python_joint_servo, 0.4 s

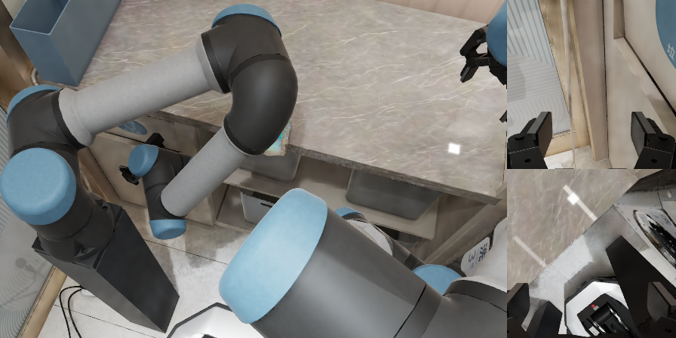R joints -204 -116 115 -89 -91 19, 329 -339 314, -2 -1 -100, -67 -74 2, 85. L joints -238 -14 141 -169 -54 -148, 285 405 -243, 17 82 -54, 97 -24 -7, 58. Camera -219 -115 947, 44 14 -89, 30 -95 0
right.servo_j([-3.559, -2.026, 2.014, -1.546, -1.587, 0.325])
right.gripper.move(0.085)
left.servo_j([-4.147, -0.247, 2.459, -2.942, -0.948, -2.574])
left.gripper.move(0.058)

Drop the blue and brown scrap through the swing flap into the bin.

left.servo_j([-4.160, -0.249, 2.456, -2.934, -0.961, -2.565])
